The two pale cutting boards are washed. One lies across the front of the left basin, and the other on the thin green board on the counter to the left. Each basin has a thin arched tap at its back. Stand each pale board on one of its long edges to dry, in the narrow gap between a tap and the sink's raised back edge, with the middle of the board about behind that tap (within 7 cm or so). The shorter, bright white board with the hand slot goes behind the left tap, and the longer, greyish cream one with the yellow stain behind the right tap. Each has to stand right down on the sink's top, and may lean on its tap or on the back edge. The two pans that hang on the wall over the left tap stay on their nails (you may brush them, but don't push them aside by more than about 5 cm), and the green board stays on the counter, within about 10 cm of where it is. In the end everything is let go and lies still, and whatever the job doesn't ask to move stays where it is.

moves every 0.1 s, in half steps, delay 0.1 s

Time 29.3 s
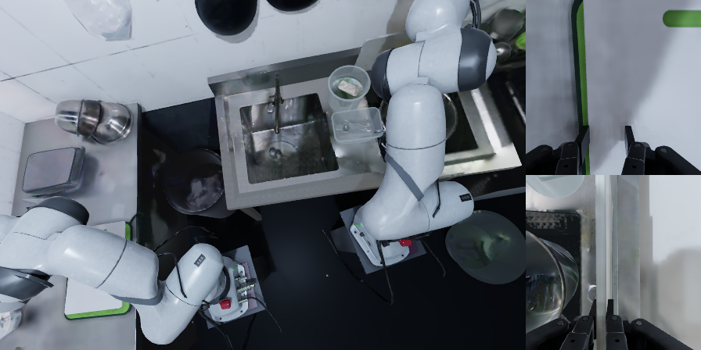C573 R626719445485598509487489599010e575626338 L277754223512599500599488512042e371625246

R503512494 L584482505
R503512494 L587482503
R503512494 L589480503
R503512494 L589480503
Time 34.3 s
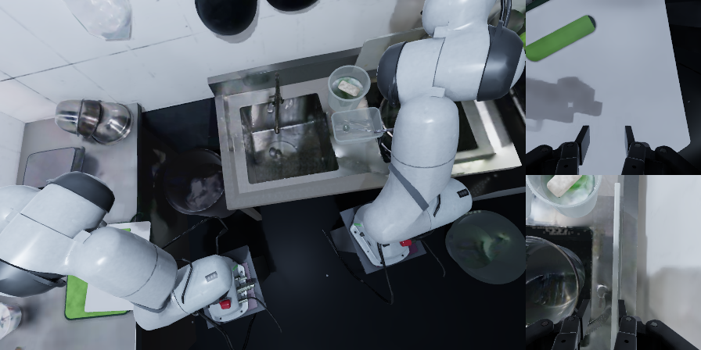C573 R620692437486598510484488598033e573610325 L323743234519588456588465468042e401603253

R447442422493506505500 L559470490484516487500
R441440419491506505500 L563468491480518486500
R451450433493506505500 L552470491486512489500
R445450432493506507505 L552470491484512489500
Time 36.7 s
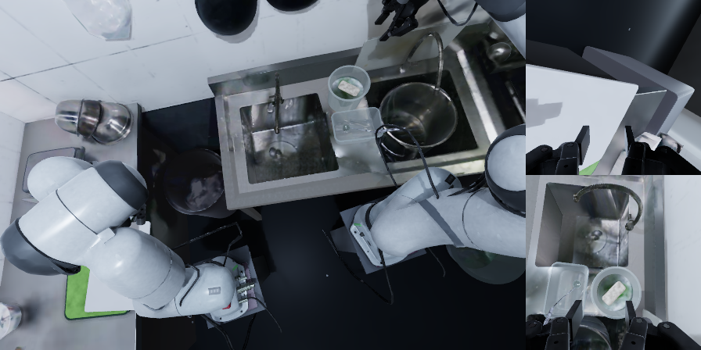C573 R567659394464593504484489598049e596589272 L346735235496553416545426451042e415601259

R465466431489508506500 L532466489480520486505
R460462426489508506500 L532466489478522486500
R472468438489508504500 L528468489482518489500
R470468438489506504505 L526468490482520489500
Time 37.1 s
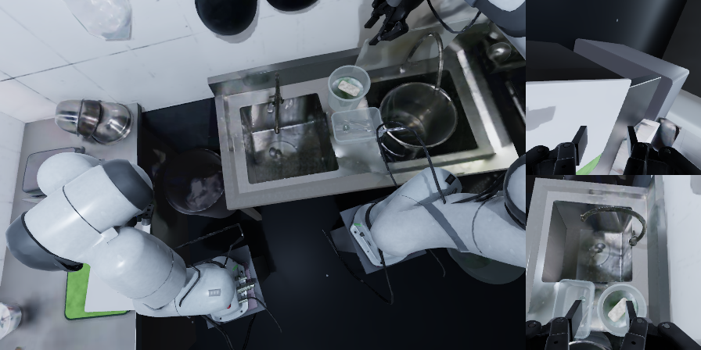C573 R558654387460592504484489598049e600590266 L349734235489547413536420452047e417601260

R469468436489506504505 L524468490480522488500
R459464432489508506500 L524468490478524488500
R470470442489508504500 L522470490481518491500
R466468441489508506500 L522472492479518490500
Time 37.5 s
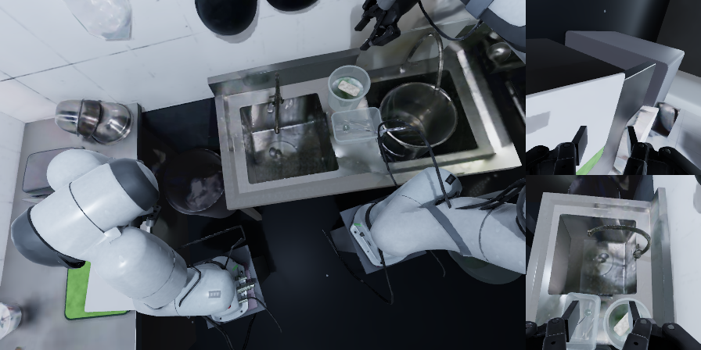C573 R549649380457590503484489598055e603591261 L352733236481542411527415455047e419601261

R462466439488508508500 L519472493477520490500
R455464433486508508500 L517472493475524490500
R469470444487508506500 L516472493477520492500
R467470444487508506506 L514474492477520492500
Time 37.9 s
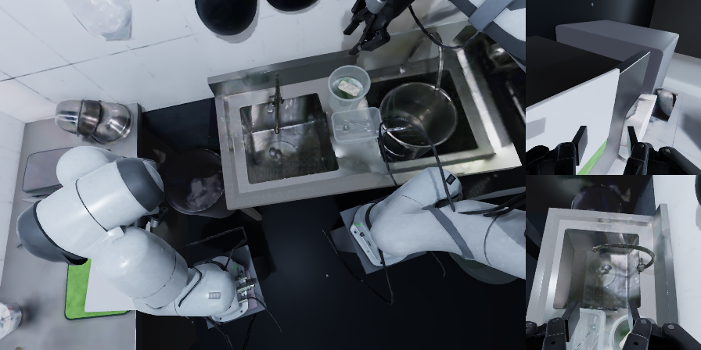C573 R542645374454589502484490598055e605592257 L354733237475537411519412458047e421601262

R464468441487508506506 L513476494475522492500
R454464435486506508505 L511476494473524491500
R467472446489506506500 L509476493477520494500
R467470446489506506500 L509478495477520494500
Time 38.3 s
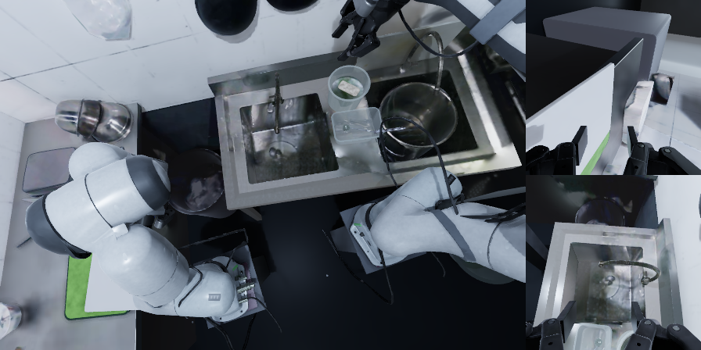C573 R532639366450587501484490598061e606593254 L356733238466531411509407464047e423602265

R463468443487506506500 L509478495475522492500
R454464439486508508500 L509478497473524491500
R464470449487506506500 L507478495477520494500
R462470449489506506506 L507480497477522494500
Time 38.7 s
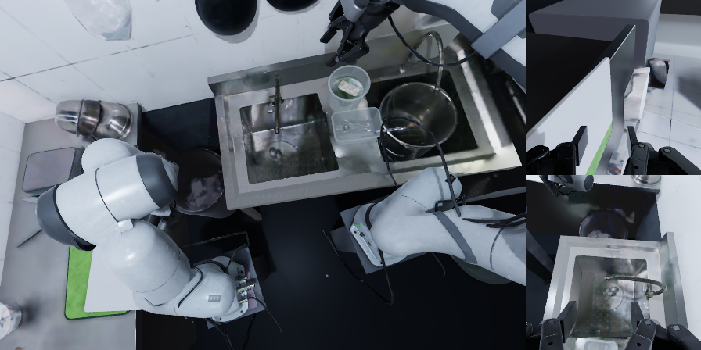C573 R524635358447585499484491598061e608595251 L357734240458526413501404470047e425604267

R458468448489506506506 L506482499475522494500
R449464442488506508505 L506484503475526494500
R459470454489506506500 L504482501478520496500
R457468454489506506500 L504484503476522496500
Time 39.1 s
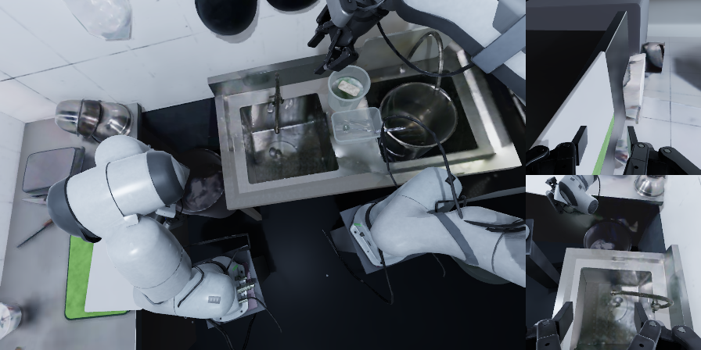C573 R517631352444583498484492598067e608595249 L358735241450523416494403477047e427606270

R453466455488508508500 L504486503476522496500
R444462450488508508500 L503488505475526494500
R458468460491506507500 L502486502478520496500
R478480476491506505500e515504507 L503504505476522496500
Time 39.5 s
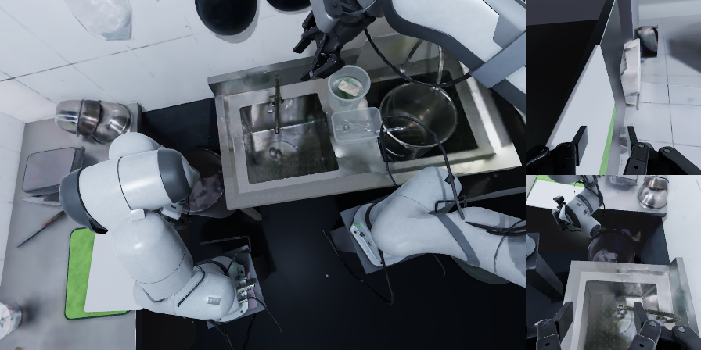C573 R507625343441581496484493598067e609596247 L360737243441518421487402487047e430609273

R495490491491506503500 L503522507476524496500
R504494499489508502500 L499518504480520497500
R508496501490508500500 L495528503486514500500
R510496502490506500500 L489530502491508503500
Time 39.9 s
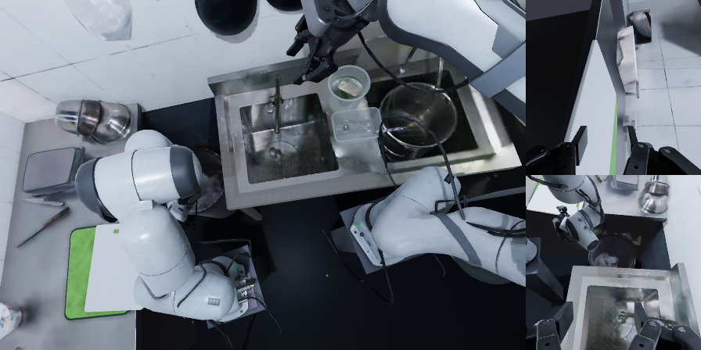C573 R504624341440580496484492598067e609596247 L362741244434514426482402497047e432613278

R510496502492506501500 L487530504495504503500
R510496502492506501500 L485526504495502505500
R510496502492506501500 L487522502497502506500
R510496504492506501500 L490518500499500506500
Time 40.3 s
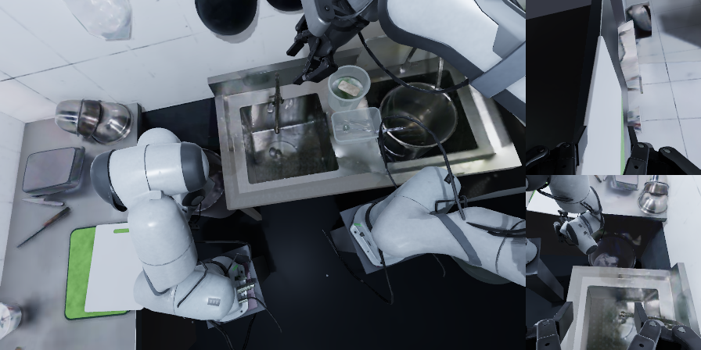C573 R504624341440580496484493598067e610596247 L361747244432513428480402500047e434619283

R510496504492506501500 L490514498499498508500
R508498503492504501500 L490510498501498508500
R506498501494504499500 L492510499501498506500
R506498501494504499500 L492510497501498506500
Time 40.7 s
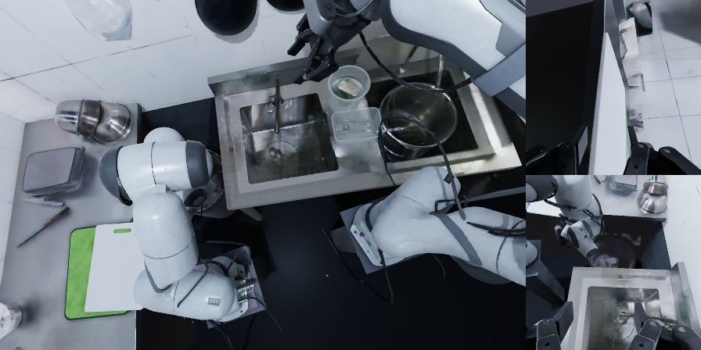C573 R505624341440580496485494599067e610597247 L361751244431513428480402501047e434623286

R506498501494504499500 L492502497501498506500
R506498501494504499500 L492496497501498506500
R506498501494504499500 L492492497501496506500
R506498501494504499500 L494490497501496506500
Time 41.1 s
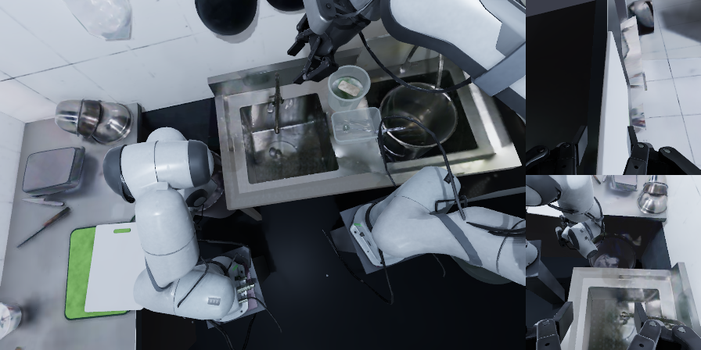C573 R505624341440580496486494599067e610597247 L361753244431513429480402502047e434625287

R506498501 L494488497501496506500
R506498501 L495488495501496506500
R506498501 L495488495501496506500
R506498499 L495488495501498506500
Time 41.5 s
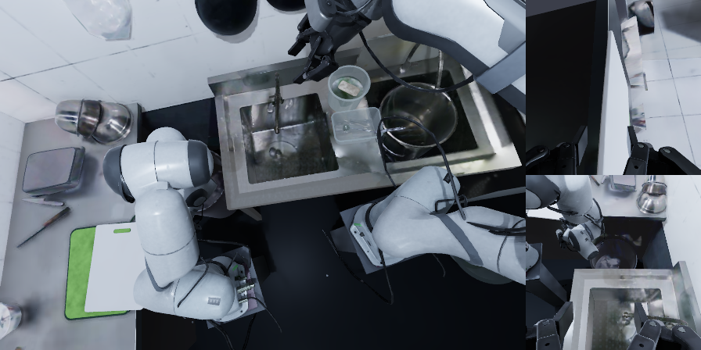C573 R505624341439579495487496599067e611597248 L361753245431513428480402501047e434625287

R504498499 L495488495501498506500
R504498499 L495488495501498506500
R502498498 L495488495501498506500
L495488495501496508500
L495488495501498506500
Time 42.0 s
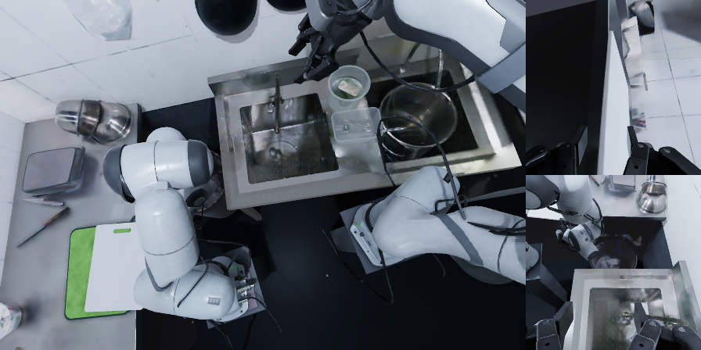C573 R505624341439579495488496599067e611597248 L361753245431513428481402501047e433625287

L495488495499498506500
R504498499 L494488497
L494486497
L494486497
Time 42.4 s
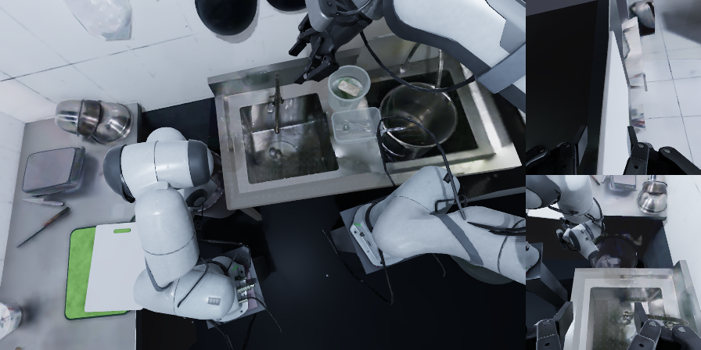C573 R505624341439579495487496599067e611597248 L361753244431513428481402500047e433625287

L494486497
L494486497
L494486497
L494486497
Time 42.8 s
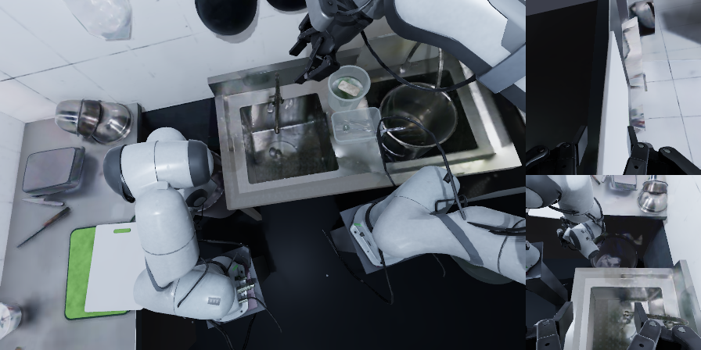C573 R505623341440580495487496599067e611597248 L361753244431513428482402500047e433625287

L496488497
L498490500
L500494502
L502496502
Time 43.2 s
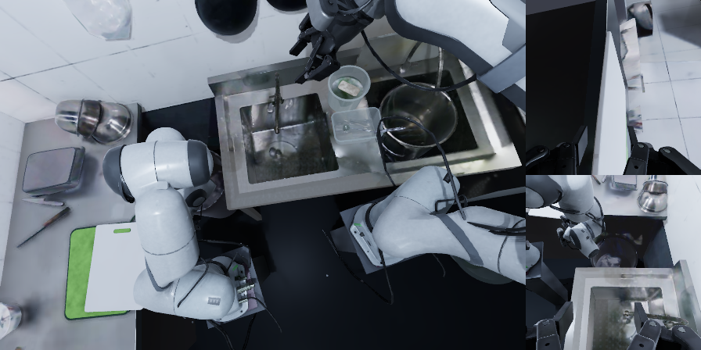C573 R506623341440580495487496599067e611597248 L360752244432511428483401501047e433625287

L502496502
L487508502
L471518501
L457520501
L447520501
L441518500
L439518502
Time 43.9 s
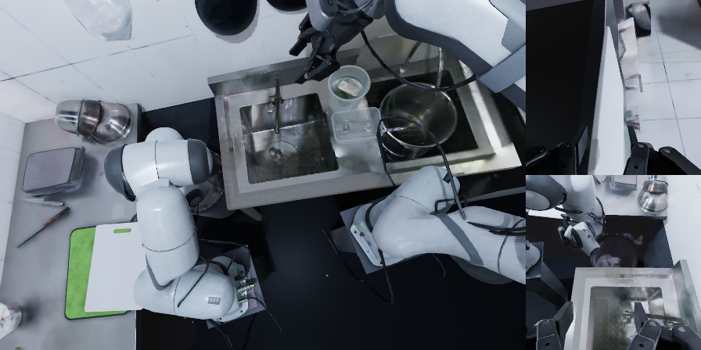C573 R505623341440580495487496599067e611597248 L355752243432509427486401501047e432628289

L441518502501502494500
L441518502501502492500
L457516505501504492460
L473516505501504492460
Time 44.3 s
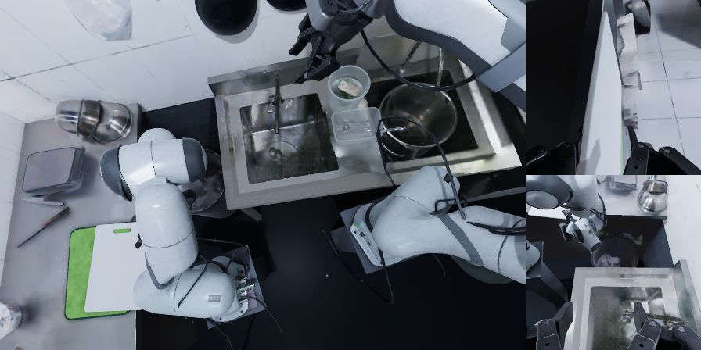C573 R505623341440580495487497599067e611597248 L348752243433508427487401501047e428629290

L487514506499504492460
L493510507499504492465
L493496507499504494474
L493484505499504494483
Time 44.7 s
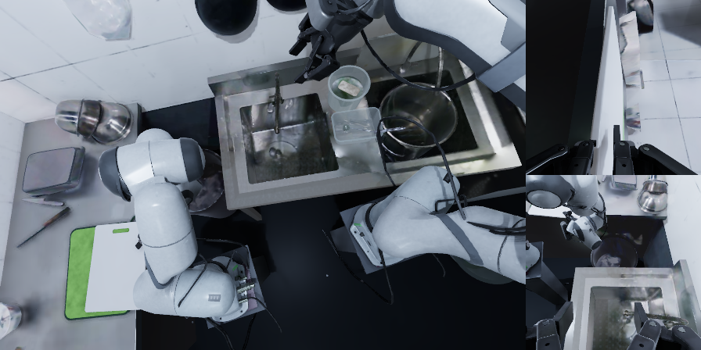C573 R505623341440580495487496599067e611597248 L346753243433510426486401500015e427630290

L493472505499504494486
L495462505499504494487
L497456506497506491487
L501454504498506489490
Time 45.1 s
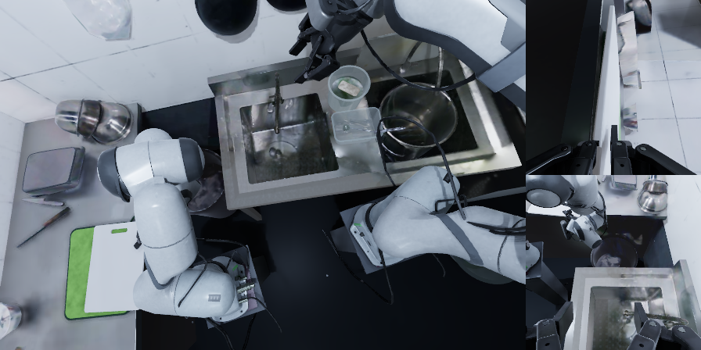C573 R505623341440580495487496599067e611597248 L344751243433508426488401500011e427629289

L503444505498506489489
L503430505500504490489
L504402503499504494489
L504378501499504496490
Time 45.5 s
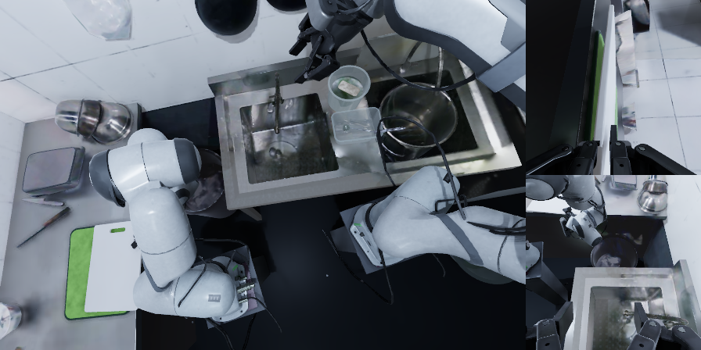C573 R505623341440580495487496599067e611597248 L344747243433510426485401500011e427625287

L506358499497504495490
L509346497497504495490
L508372491496504497490
L508408489496504497490
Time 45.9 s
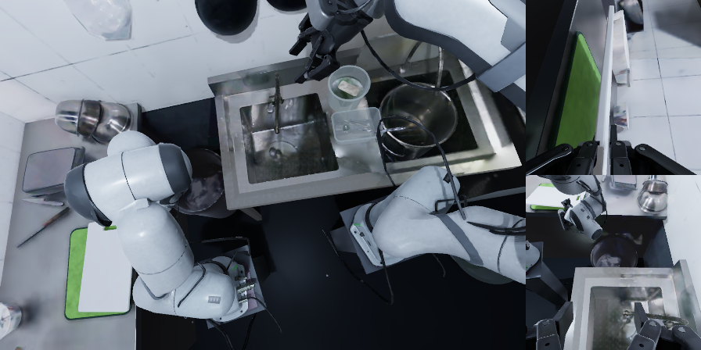C573 R505623341440580495487496599067e611597248 L344733245433512427484401498011e427611276

L508442487494504499490
L504458489492506501490
L499462492489506502490
L497462495489506504490
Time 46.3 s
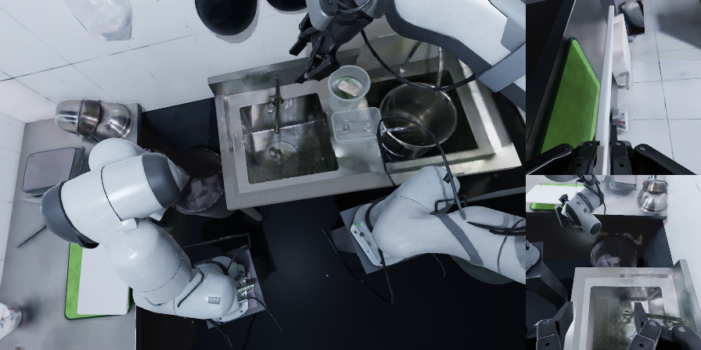C573 R505623341440580495487497599067e611597248 L345728244434516426482402495011e427604268

L494462499489508504490
L494462501489508504490
L494462501489506504490
L494462501489506504490
L494462499489506504490
L502444523496502501490
L510428546500498498490
L517410566505494497490
L518416558505492497490
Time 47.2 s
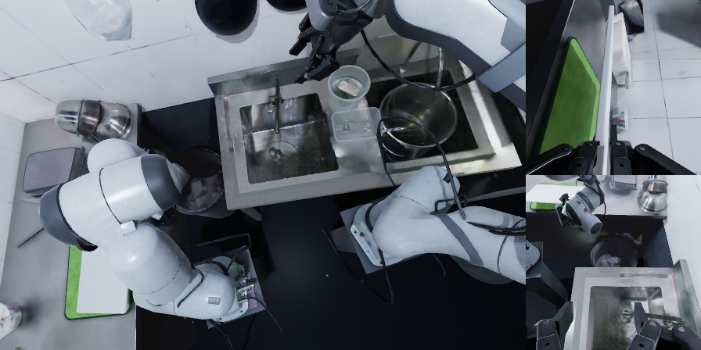C573 R505623341440580495487496599067e611597248 L345727245434516427481402495011e427603267

L524414559507490495490
L529414558507490493490
L533410565507488493490
L527420553503492494490
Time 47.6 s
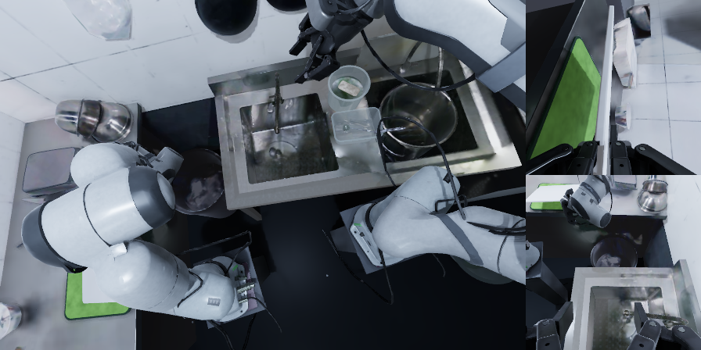C573 R505623341440580495487496599067e611597248 L348719256439524425479403486011e428598258

L529418556505490495490
L530418558505490493490
L535412565508488491490
L527422553505492495490
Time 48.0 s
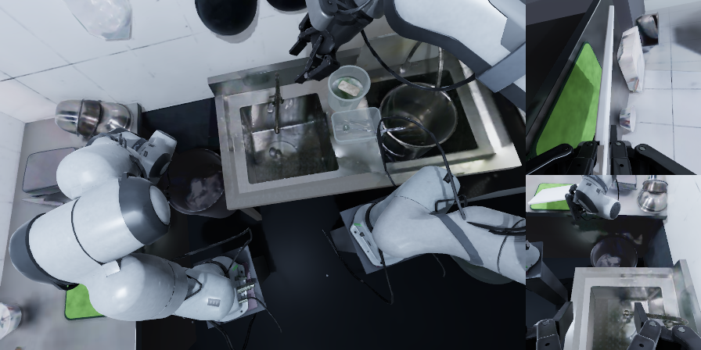C573 R505623341440580495487496599067e611597248 L353712264445532423476405478011e428595252

L531420556505492493490
L535418557507490493490
L540412564508488491490
L532422552505492495490
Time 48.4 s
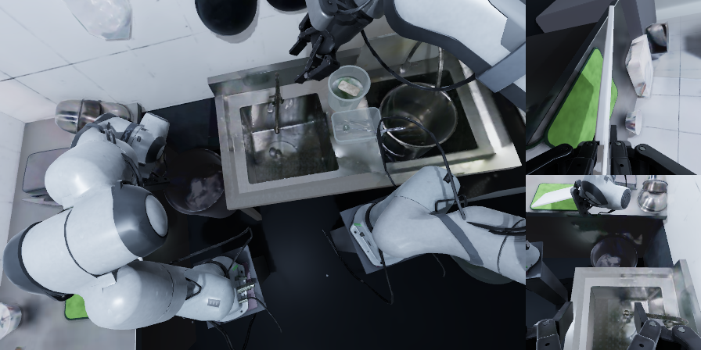C573 R505623341440580495487496599067e611597248 L357705273451540422474408470011e428593248

L533420554507492493490
L537420555507490493490
L544414560510488492490
L534424549505492493490
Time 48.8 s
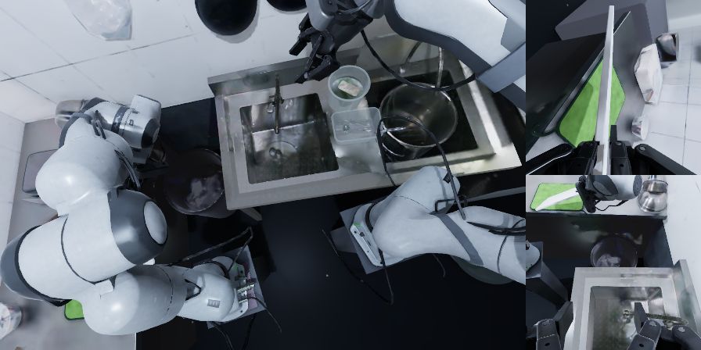C573 R505623341440580495487496599067e611597248 L362698281458547423473412461011e428592247

L538422551507492493490
L542422552509492493490
L551418560512490492490
L540426548507492493490
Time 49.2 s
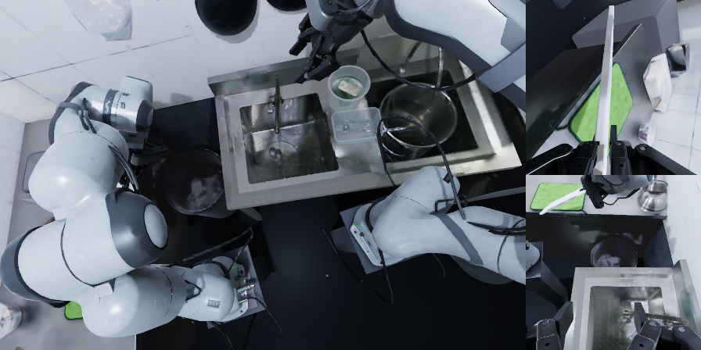C573 R505623341440580495487496599067e611597248 L368692289465555424472416453011e429592246

L542424548507492493490
L546422549510492492490
L554420554512490490490
L543428544509492493490
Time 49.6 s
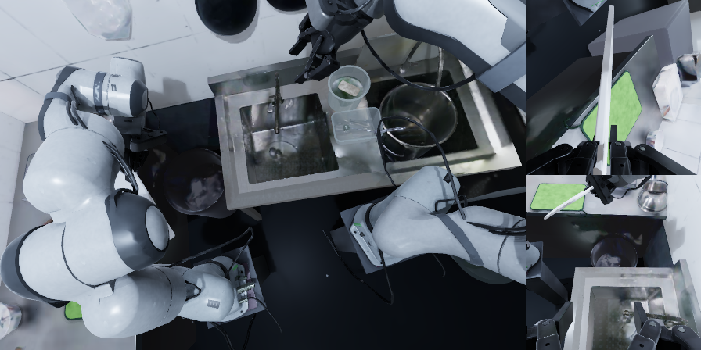C573 R505623341440580495487496599067e611597248 L374685297472562427472422445011e429592246

L547428543509492493490
L553428544511490494490
L562424549514486492490
L550432539511490496490
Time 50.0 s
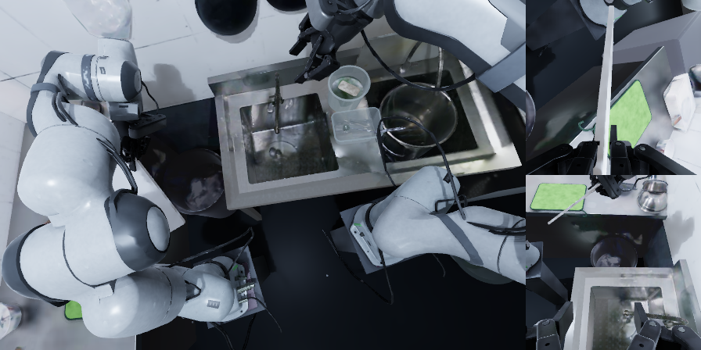C573 R505623341440580495487496599067e611597248 L382679304480569430471428437011e430592246

L554432540511488496490
L560432541513488496490
L569428545515486495490
L555438536511488496490
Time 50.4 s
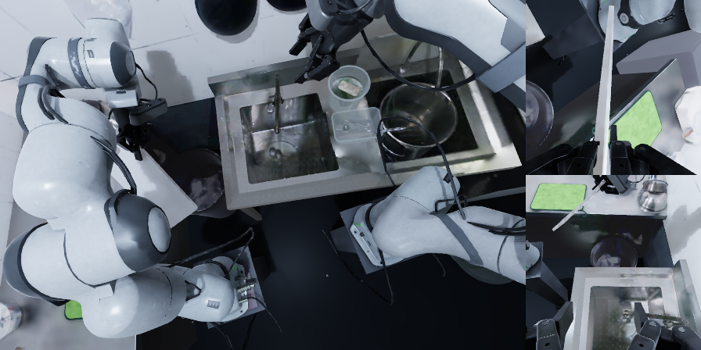C573 R505623341440580495487496599067e611597248 L390673311487575435472434430011e430592246

L559436535513488496490
L565436534513486494490
L575432537516484493490
L562440529513488496490
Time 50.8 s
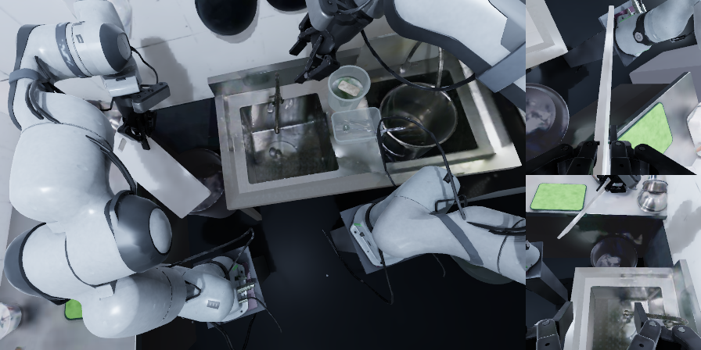C573 R505623341440580495487496599067e611597248 L398667317495580440475441423011e431592246

L564438527515488496490
L571438526515488495490
L582434531517486493490
L565442522513488494490
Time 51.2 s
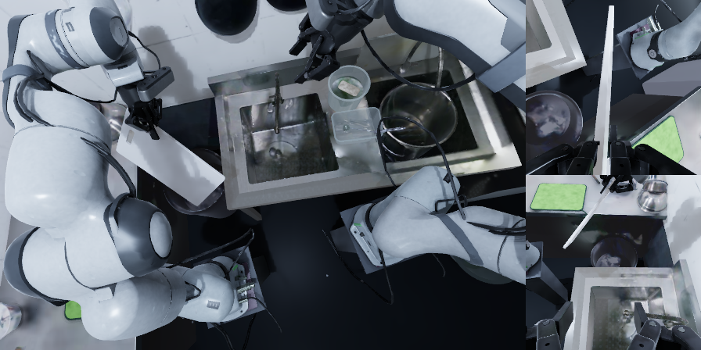C573 R505623341440580495487496599067e611597248 L407662323502585447478449417011e431592245

L570442520515488495490
L574442519516486493490
L585440523518484491490
L570448518516488493490
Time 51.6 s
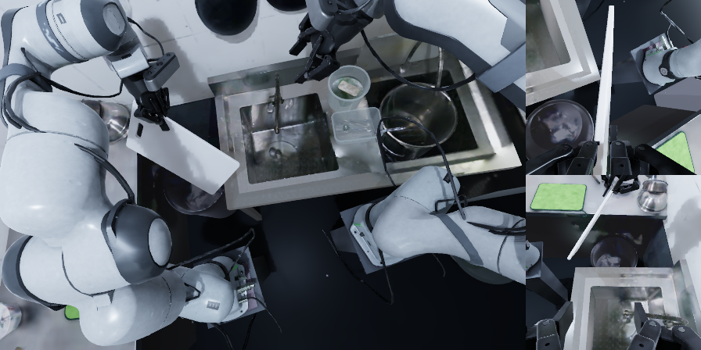C573 R505623341440580495487496599067e611597248 L417657327509588453482455412011e431591243

L572448521517488495490
L577450524521486494490
L588450530524484492490
L573456525521488494490
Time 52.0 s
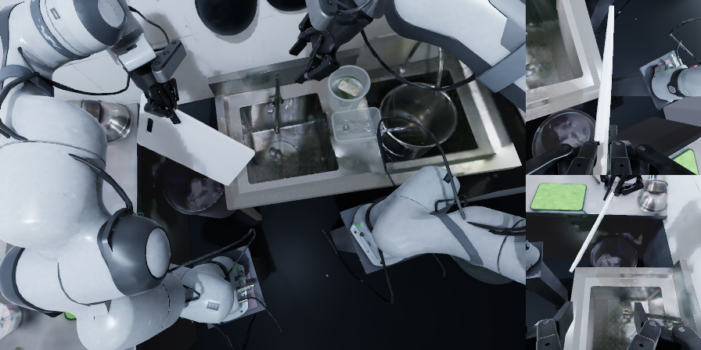C573 R505623341440580495487496599067e611597248 L428652330515590460486462409011e432590240

L578458520521486494490
L582460518522486492490
L594458520524482490490
L579466514522486492490
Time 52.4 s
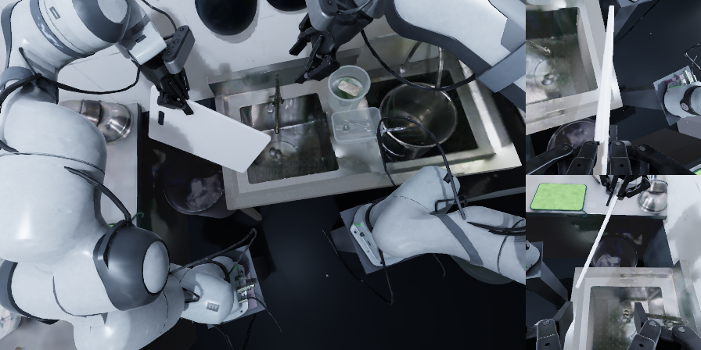C573 R505623341440580495487496599067e611597248 L438647333520593468491470405011e432589237

L581466510522486492490
L586464509522484490490
L598462511524482488490
L580466506520486489490
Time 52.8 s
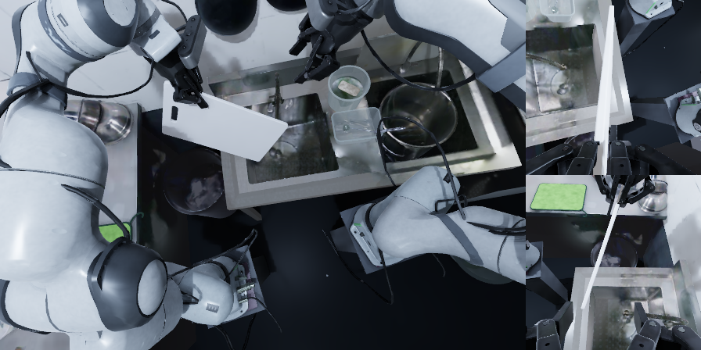C573 R505623341440580495487496599067e611597248 L448644336524594476495476403011e432588233

L584466505522486490490
L588466505522484490490
L600464509524482488490
L583466504522486490490
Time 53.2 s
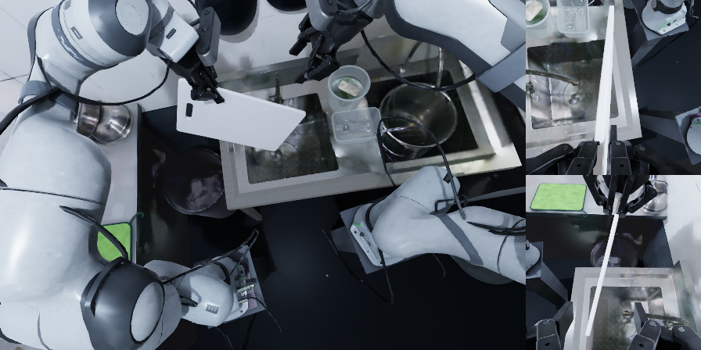C573 R505623341440580495487496599067e611597248 L461641337529595486501485401011e432587227

L585464503522486488490
L587464503522484488490
L598462507525482486490
L581464504520484487490
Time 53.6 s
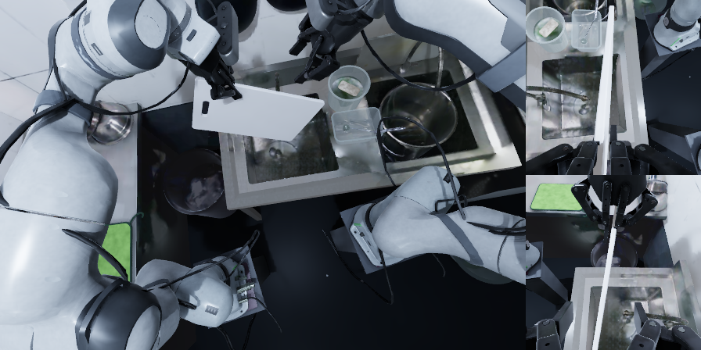C573 R505623341440580495487496599067e611597248 L472639338532594494506492401011e432587222

R482524499 L555470501516490489490
R464548498 L528474501512492492490
R464546500 L513476504512494492490
R457552503502500500493 L511476508511494494490
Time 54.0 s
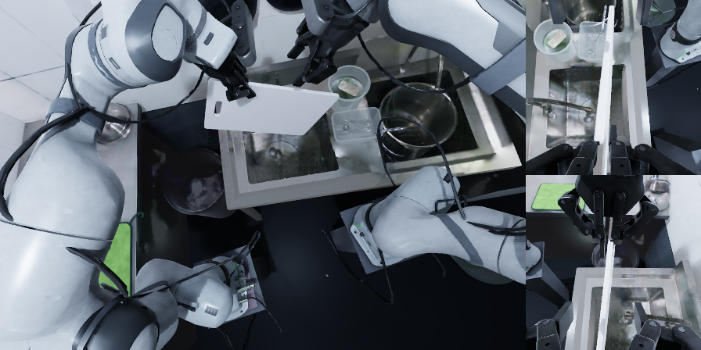C573 R504626340440580494487497599067e610596248 L480638337534594499509495401011e432587219

R457550503502500502493 L511474508511494494490
R457546503504500503494 L511474508509496493490
R467534502 L511474508509496493490
R469526501504502503495 L511474508509496493490
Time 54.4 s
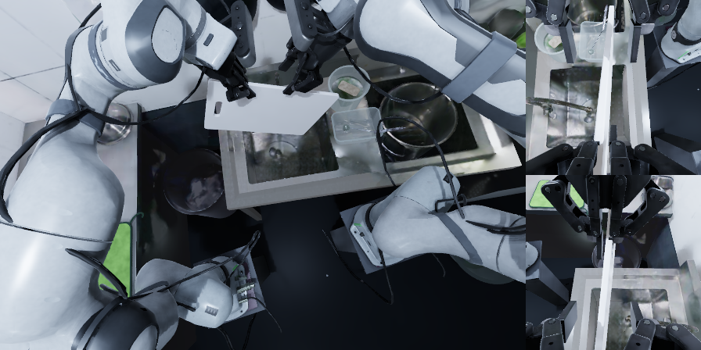C573 R499633340440580493486498599060e609596248 L479638337534594499510496401011e432587219

R471522501504502503495 L511474508509496493490
R472520499502502502495 L511474508509496493490
R474518499 L511474508509496493490
R474516499 L509476506509496493490
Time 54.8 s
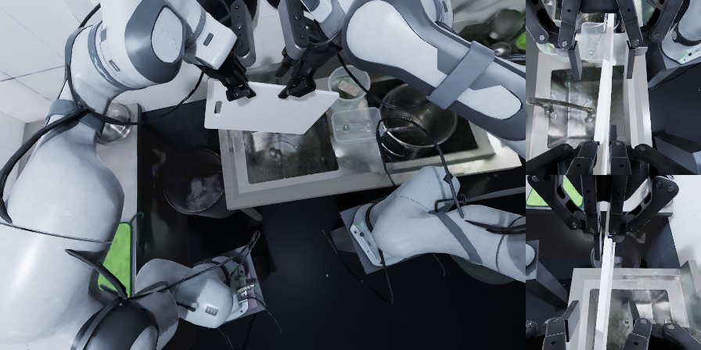C573 R496638340441580494487498599055e608595249 L480637338535594500510497401011e432587219

R473514501 L508484501507496495490
R475514502 L506492499
R475514502 L504500499
R478510500 L506502501
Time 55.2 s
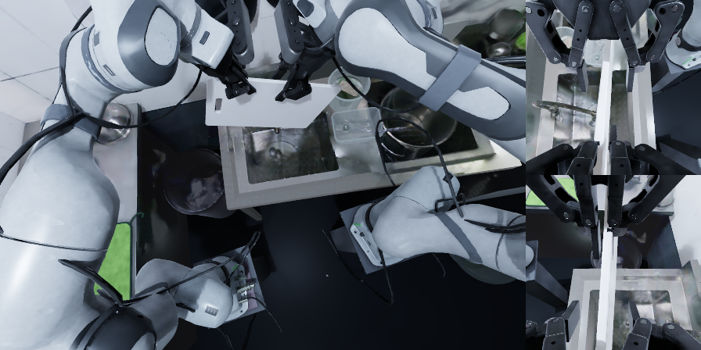C573 R494640340441580494487498599055e607595249 L480634338537593504512500401011e431587217

R482506501 L506502503
R484502501 L506500503
R486500502 L506500503
R488498500 L506498503
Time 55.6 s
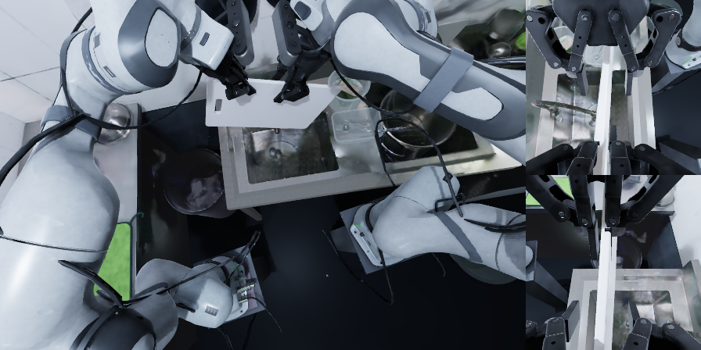C573 R493641340441580494487498599055e607594250 L480635338537593504512500401011e431587217

R488498500 L506500503
R488498500 L506500501
R488498500 L506500501
R488498500 L506500501
R490498500 L506500501
R494500499 L506498501
L504498501
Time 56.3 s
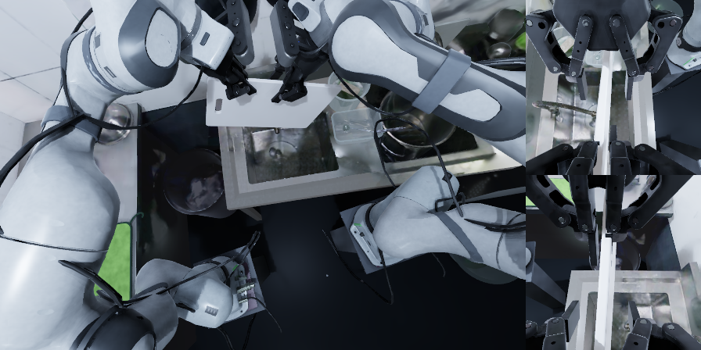C573 R492641340440580495487497599055e607594250 L480635338537593504512500401011e431587217

hold
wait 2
R508502501500500500495
R514504502500500500495
R520506503500500500486
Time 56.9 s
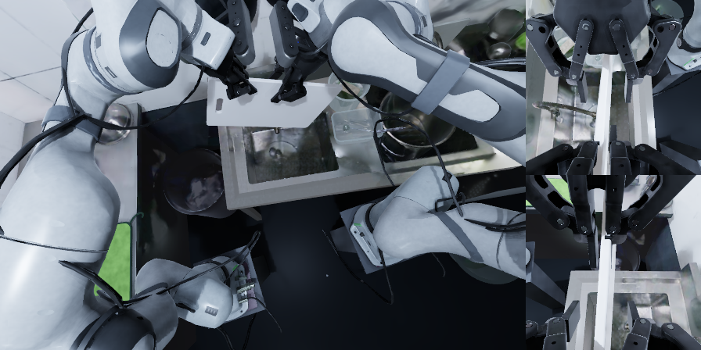C573 R492642340440580495487497599052e607594250 L481634338537593504512500401011e431587216

R524506502500500500490
R522504502502498500460
R516502499502498500460
R514502498502498500463
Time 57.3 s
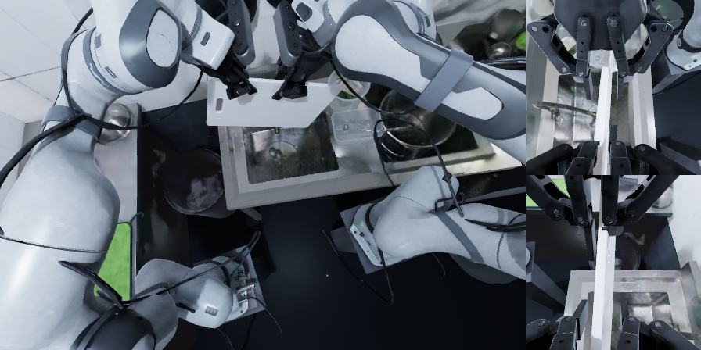C573 R493642341440579494487497599037e608595250 L481634338537593504512500401011e431587216

R511502498502498498473
R510502500502500498483
R510502502502500498490 L501502494
R508502501502500498490 L501502496
